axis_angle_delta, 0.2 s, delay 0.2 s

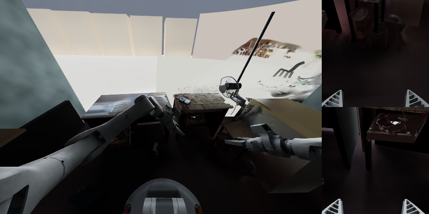R 409 -449 135, 65 18 -74, 26 -97 0, 74. L 500 -122 125, 16 -62 -77, -97 -25 0, 74. Base. Camera 43 29 645, 82 -1 -57, 0 -100 2

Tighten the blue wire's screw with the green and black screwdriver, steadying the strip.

right position: 0.0 0.0 0.0; gripper: 7.4
left position: 0.0 0.0 0.0; rotation: 0.44 0.90 0.00 0.1; gripper: 7.4
base: 1.9 0.4 1.2
